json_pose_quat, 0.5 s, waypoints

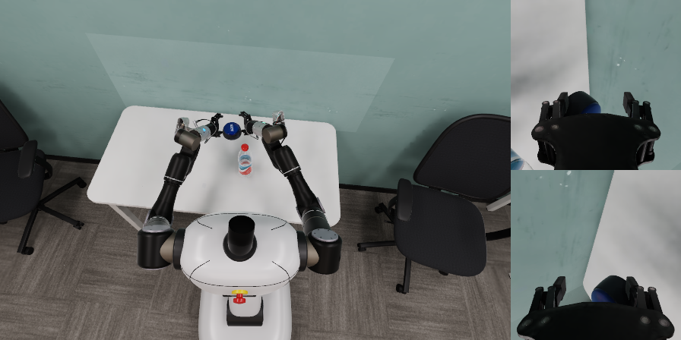R 628 22 214, 65 51 -56, -57 -15 -81, 67. L 617 124 214, 75 -37 -55, 57 -5 82, 67. Camera -185 -29 1203, 50 -1 -87, 1 -100 2
{"right": {"position": [0.628, 0.022, 0.214], "rotation": [0.444, -0.742, 0.478, -0.155], "gripper": 0.067}, "left": {"position": [0.617, 0.124, 0.214], "rotation": [0.426, 0.696, 0.539, 0.209], "gripper": 0.067}}

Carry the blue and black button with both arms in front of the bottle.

{"right": {"position": [0.570, 0.081, 0.280], "rotation": [0.461, -0.743, 0.461, -0.154]}, "left": {"position": [0.565, 0.154, 0.279], "rotation": [0.449, 0.696, 0.520, 0.210]}}
